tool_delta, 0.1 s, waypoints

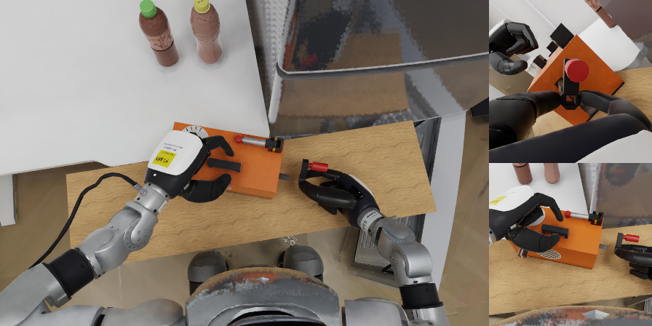R 131 816 138, -93 1 38, 26 73 63, 22, tips -19 102 187, -18 138 194, -18 100 111, -38 101 108, -57 106 101. L -34 736 153, 78 63 5, 11 -21 97, 34, tips 10 97 191, 12 147 197, 12 102 112, 31 108 109, 50 113 101. Camera 891, 0 98 21, 100 0 0

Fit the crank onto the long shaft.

R500491507504502502478t500500500i500500500m500500500r500500500l500500500 L499501500501500501505t500502499i500498499m500500500r500500500l500500500
